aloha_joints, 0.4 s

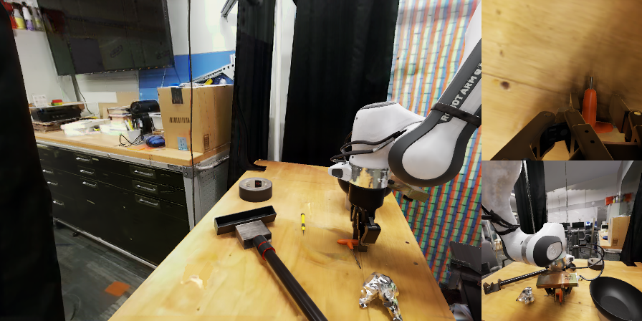R joints 16 10 -13 -150 4 158 -28, 435 16 11, 0 -1 -100, -45 89 0, 38. Camera 385 609 420, 54 -78 -32, -83 -55 -4
[0.272, 0.168, -0.219, -2.611, 0.070, 2.764, -0.489, 0.43]

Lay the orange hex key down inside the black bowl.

[0.268, 0.171, -0.220, -2.602, 0.072, 2.758, -0.495, 0.01]
